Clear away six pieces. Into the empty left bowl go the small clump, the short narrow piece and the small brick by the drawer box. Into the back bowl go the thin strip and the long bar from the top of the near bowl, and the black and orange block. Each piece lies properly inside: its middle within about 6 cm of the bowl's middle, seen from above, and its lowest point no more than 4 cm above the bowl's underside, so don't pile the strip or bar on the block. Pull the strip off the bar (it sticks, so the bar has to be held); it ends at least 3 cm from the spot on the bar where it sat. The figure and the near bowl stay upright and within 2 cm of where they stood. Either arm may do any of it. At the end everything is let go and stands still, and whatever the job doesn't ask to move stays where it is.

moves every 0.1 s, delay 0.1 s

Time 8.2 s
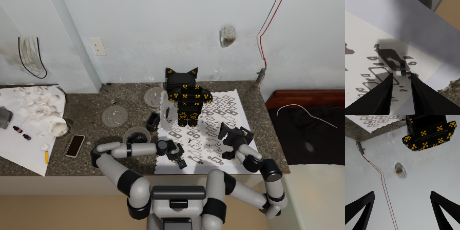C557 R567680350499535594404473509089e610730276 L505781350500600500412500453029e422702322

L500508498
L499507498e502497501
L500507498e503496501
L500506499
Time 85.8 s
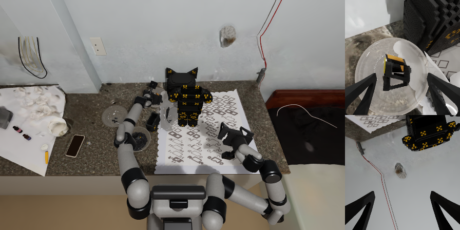C557 R566680350499535594404473509089e611727270 L473758453533565568591499458083e445703339

L490498495
L497500499
hold
hold
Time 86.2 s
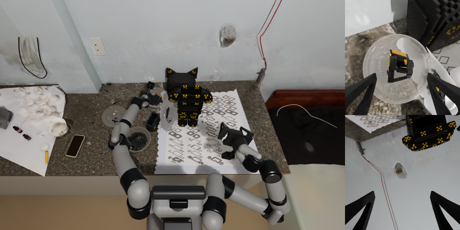C557 R566680350499535594404473509089e611727270 L469757451532566568591499459083e440702336

R493503505500495498500 L495500488496501504487
R485505509500491496500 L488501477494503507487
R479507511500488494492 L482498472493504507477
R477507511501487494492 L475497471492503508485
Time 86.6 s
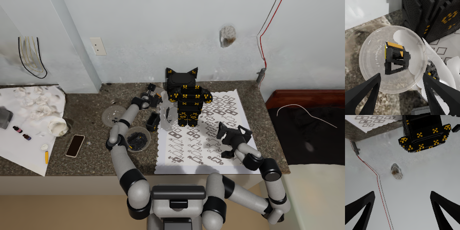C557 R563681353491534594403475499086e611726271 L467758443529573562589503455062e436699334

R476508511501487494491 L478498469492503508476
R477508511500487493500 L484497469492504507485
R477508511500487493493 L483498469492505507481
R477507511501487494495 L481498469492505507490
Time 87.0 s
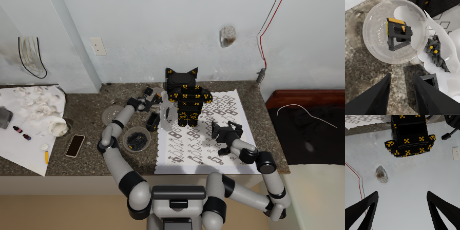C557 R554683357477534591403483482075e612723274 L460759431524583551586507449032e430693328

R476508511500486494492 L481498469492505507494
R476509511500486493495 L481498469492505507500
R477508510500487493493 L481498469491505507500
R477509510500487493495 L481498469491505507500
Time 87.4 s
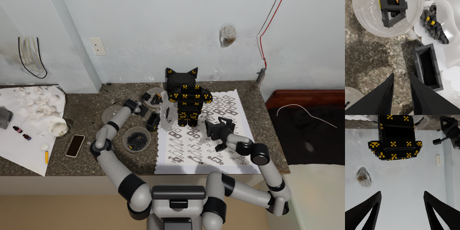C557 R546686361464535587407489466067e613718278 L454759419520589540581508443026e427688323

R477509510501487493492 L482498469492505507500
R476509510500487493495 L482498469492505506500e490490485
R476508510500487494493 L482498468491505506500e491491485
R477507511501487495500 L481499468491505506500
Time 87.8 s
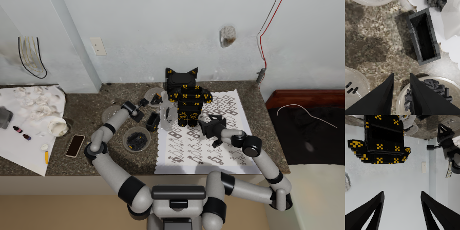C557 R537689365452538579414497449057e614711282 L447759407514595527576508435026e424683318

R478507511501487495493 L482498468491506505500
R477508511500487494495 L482499468491505505500
R477507511500487494493 L481498469491505505500
R478505511501488495495e491482518 L483498470491505505500
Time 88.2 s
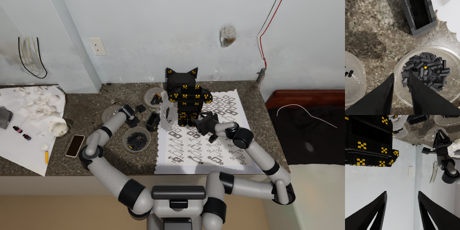C557 R528692370441542569425504434048e613703286 L440759394508599514570504428026e422678312

R487503507500493497500e493493513 L489497482495503503500
R488511508497493498495 L492502485495503503500
R487514508498492496495 L492508483494504503500
R486506508500492497500 L492511482494504503500
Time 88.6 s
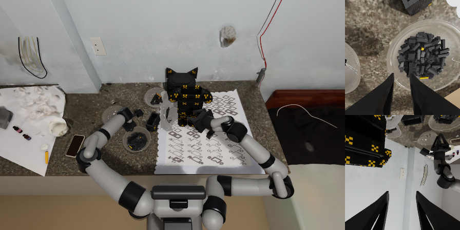C557 R522694372436544562433508426041e611698291 L436760386503600504566501425026e422676309

R491502505500495499500 L495506490497502502500
R493502505500496499500 L498505496
R493501505500496499500 L500508497
R493502505500496499500 L500510497
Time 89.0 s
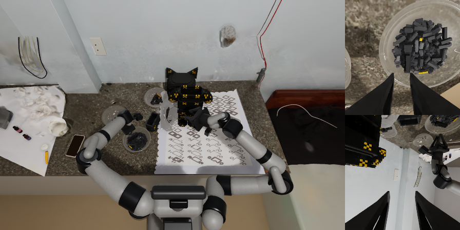C557 R519694374432546558440511421040e609695294 L434763382500600501564500423026e421676309

R494502504500497499500 L499511496
R495502504499498499500 L500510496
R495502504499497499500 L501509497
R495502504500497499500e497500507 L501510497
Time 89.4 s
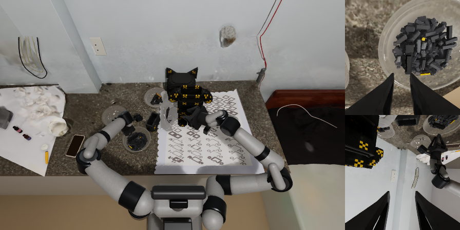C557 R516695375431547555443511419040e608693296 L433765382499600501564501423026e421677309

R495501504500497499500e497501507 L501510497
R497502502 L501507497
R499502501 L501504497
L501503498
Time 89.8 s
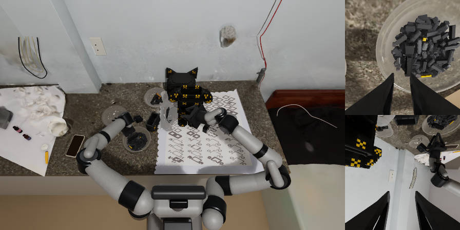C557 R515695376430547553445512417040e607692298 L433767382499600501564501423026e421678309

L501503498
L501503498
L501503498
L501502499
hold
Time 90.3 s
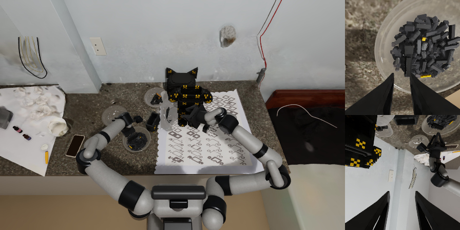C557 R515695376430547553446512417040e607692298 L433768381500600500564501423026e420678309

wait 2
L503506497
L505510493500499499500
L505513492
L501512494
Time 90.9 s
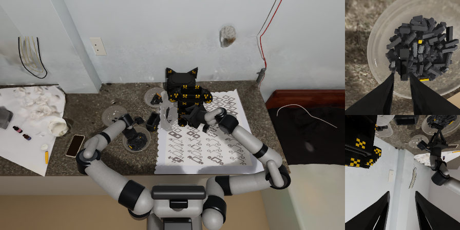C557 R515695376430547553446512417040e607692298 L435771380501600501564500423026e420679309

L500511497
L500510499
L500505500499499500474
L500501501500499500474
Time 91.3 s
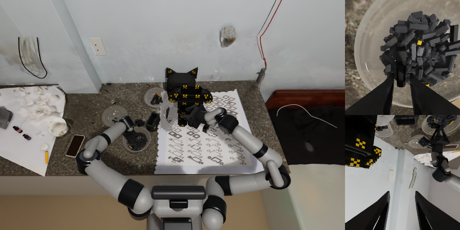C557 R515695376430547553446512417040e607692298 L435775378501600500565500424020e419681310

L499499501500499501488
L499500501500500501488
L500500501500500500488
L500487501
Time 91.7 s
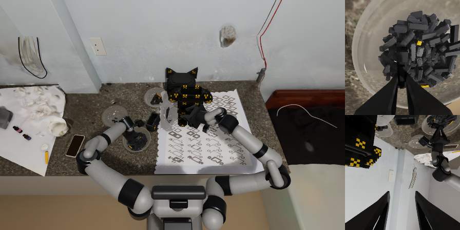C557 R515695376430547553446512417040e607692298 L435775378501600500565500424013e419681309

L499476500
L499466502
L498463502
L498476501
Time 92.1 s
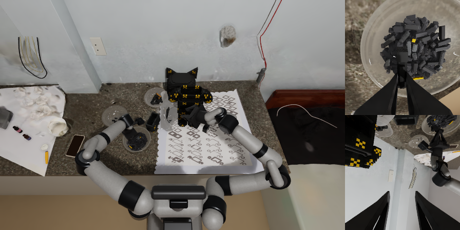C557 R515695376430547553446512417040e607692298 L436767378502600499565498424013e420677308

L498489500
L498498499
L498499498
L498498499
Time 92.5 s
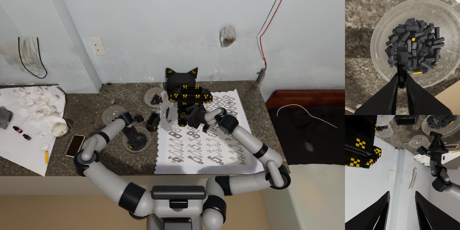C557 R515695376430547553446512417040e607692298 L436763379502600501564499424013e420675306

L498498499
L498499499
hold
hold
L500512500
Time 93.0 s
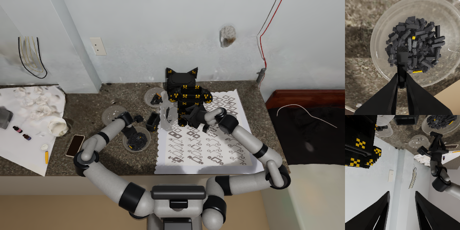C557 R515695376430547553446512417040e607692298 L435763379501600500565499424013e420675306

L500524500
L501530499
L502528499
L503519502
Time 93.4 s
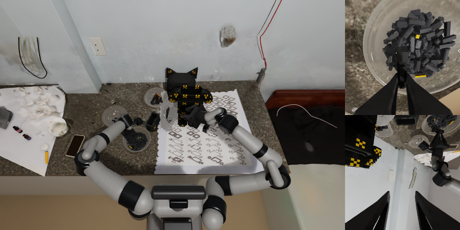C557 R515695376430547553446512417040e607692298 L434771378500600500565500424013e419679308

L503513503
L503507503500500500514
L502503503501500500514
L502501503501500500512
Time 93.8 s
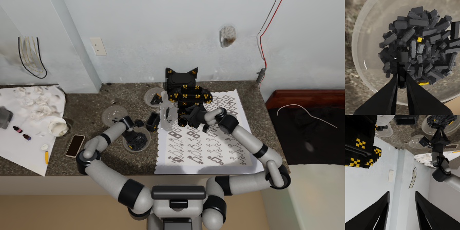C557 R515695376430547553446512417040e607692298 L434774378500600499565500424019e419681309

L502501502
L502502502
L502502502
L501501501
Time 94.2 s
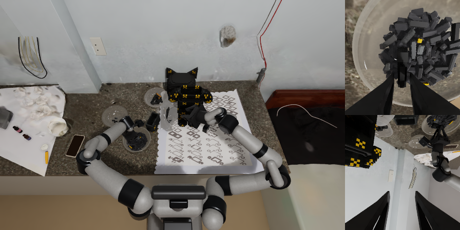C557 R515695376430547553446512417040e607692298 L434775378500600499565500424025e419681310

L500499501
L500497501
L500497501500500500475
L500498501500500499475
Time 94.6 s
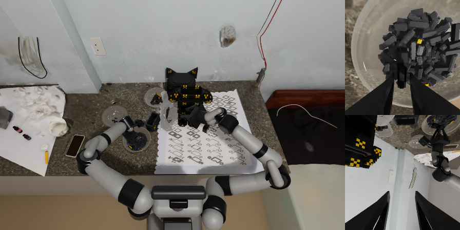C557 R515695376430547553446512417040e607692298 L434775378500600499565500424019e419681310

L500498501500500500488
L500499501500500500494
L500498501500500500494
L500499501500500500494
L500487500
L500475500
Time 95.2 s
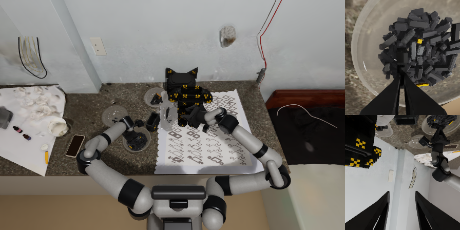C557 R515695376430547553446512417040e607692298 L435774378500600499566499424006e419680309

L500466502
L499465501
L498479500
L498492499
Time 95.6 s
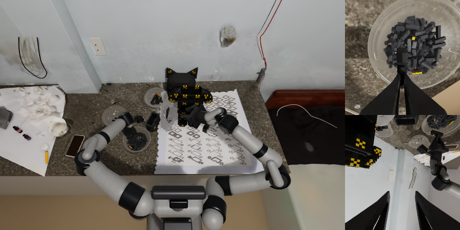C557 R515695376430547553446512417040e607692298 L435763379501600500565499424006e421675307

L499500497
L499501497
L498501497
L498501497
L498500498
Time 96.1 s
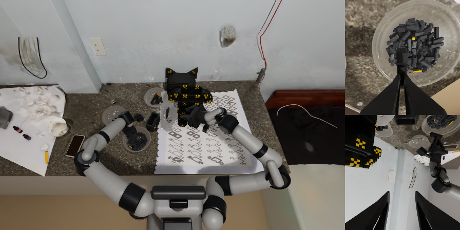C557 R515695376430547553446512417040e607692298 L436761379501600500565500424006e421674306

hold
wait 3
R495507500 L502489500
R490513499 L504478501
R485518499 L508476503502506499494
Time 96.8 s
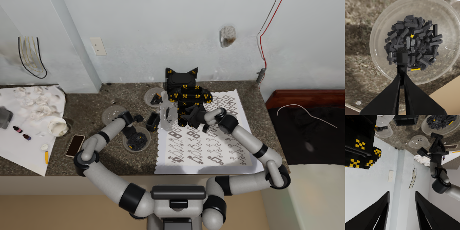C557 R515697376430548553446512417040e607693298 L435760378501600498565498424006e421674306

R483519499 L511481504503512498494
R483519498 L515487504503516496494
R484519498500499500500 L515489503503517496494
R484518498 L517490503504518495494
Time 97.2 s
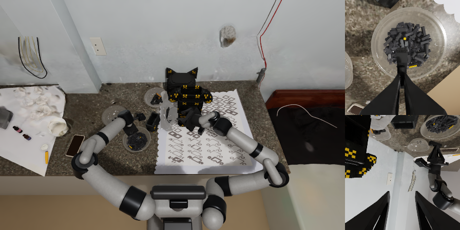C557 R509704376430548553446512417040e606693300 L440754379504600500553498415006e421670302

R484518499501499500500 L518491503504518495494
R483519498 L518492503503518496494
R483520498500499500500 L519492503503518496494
R484519498 L519491503503519496494
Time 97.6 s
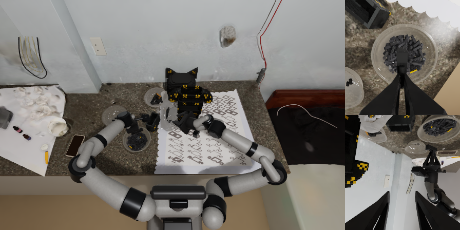C557 R503712376430548552447513416040e605693303 L448750380511599503526500404006e420669299

R484519499 L518491503503518496494
R484519499500499500500 L518491503503518496494
R484519498 L519492502503518496494
R485520499 L520491503503518495494
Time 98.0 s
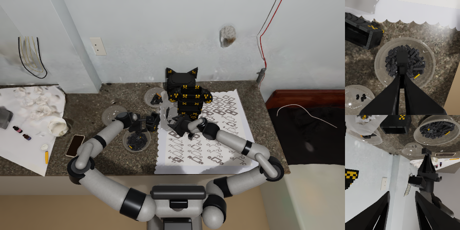C557 R497717376429548551448513416040e603693306 L454749380516599502505501400006e420669298

R485521499500499500500 L520492503503518495494e495506501
R485521499 L519494502503518496494e495507503
R485521499 L518496500502518496494
R485521499 L518495501502519495494
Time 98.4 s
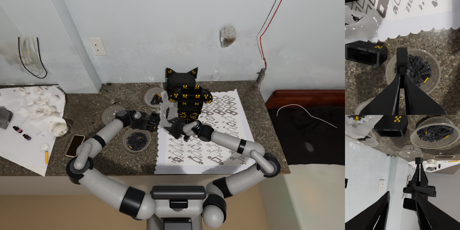C557 R491725376428548551449513415040e601693311 L463745381523597501476507403006e418671298

R485521499500499500500e490492511 L518494502502518495494
R491514499e493490507 L510496503502510497494
R492510498 L510498502501509498494
R490505500 L512497503502511497494
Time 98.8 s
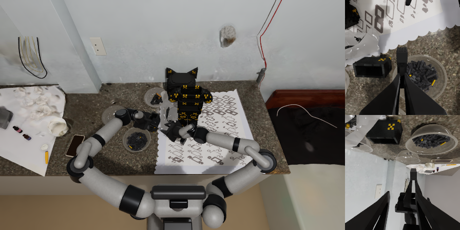C557 R488732375428549549450512414040e598692314 L467743381527596499461510408006e418672300

R490510499 L514495503502512497494
R494508500 L509498502501507498494
R495506500 L504500502500503499494
R495505501500500500500e495492504 L502500502
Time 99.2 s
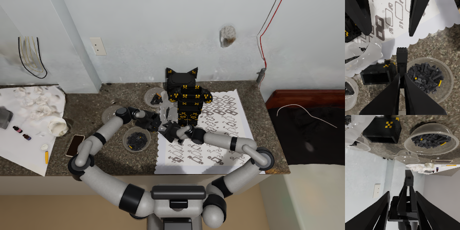C557 R484734375428549549450513414040e596692316 L470742381530595497452513413006e418673301

R495506501e494491504 L502499502
R495505499 L503499502
R494505498 L502499502
R495506498 L502499501
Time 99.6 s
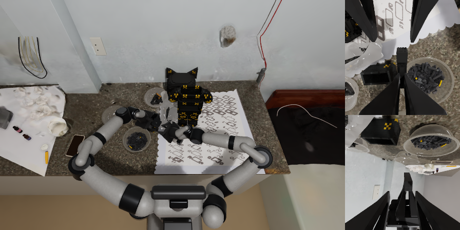C557 R483736376428549549450513414040e595690318 L470742382530595497451513414006e418673302

R497504499
R499502500
hold
hold
